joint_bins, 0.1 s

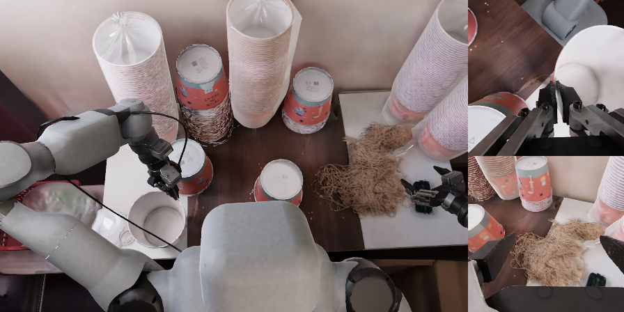R joints -130 53 109 120 50 -34 -54, 295 -460 291, 75 29 -59, 34 -94 -3, 100. L joints 111 46 -58 -108 -44 -14 66, 290 196 187, -39 -21 -90, -72 68 15, 4. Camera -45 26 1333, 37 0 -93, -4 -100 -1

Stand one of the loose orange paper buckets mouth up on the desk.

128 128 128 128 128 128 128 255 130 134 124 127 131 122 129 0
